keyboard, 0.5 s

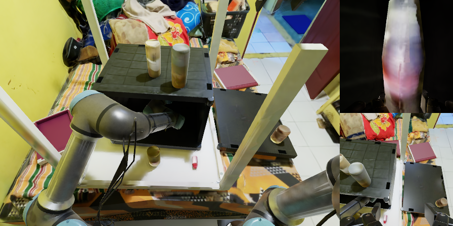R 230 156 418, 0 89 45, 100 -2 2, 73. L -235 802 845, -77 28 57, 60 6 80, 54. Camera 907, 1 79 62, 100 -1 0

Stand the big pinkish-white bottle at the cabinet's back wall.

L> a1 f5 x40
